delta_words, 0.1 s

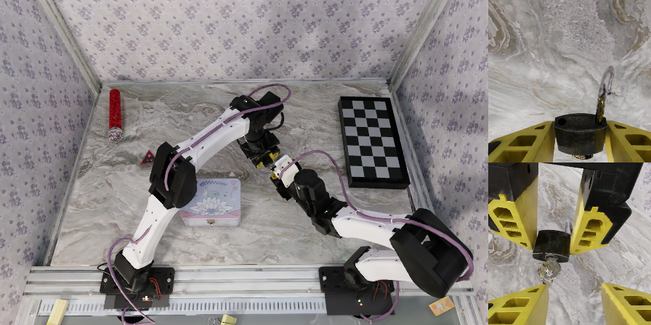R 106 843 472, -38 40 84, 79 -33 52, 35. L 61 853 510, 28 96 -4, 85 -22 49, 31. Camera 952, -1 86 51, 100 1 0

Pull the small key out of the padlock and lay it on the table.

R right 2 up 1 away 4 cw 1 open 1 L right 12 away 15 tipaway 1 ccw 1 tipright 4 close 31
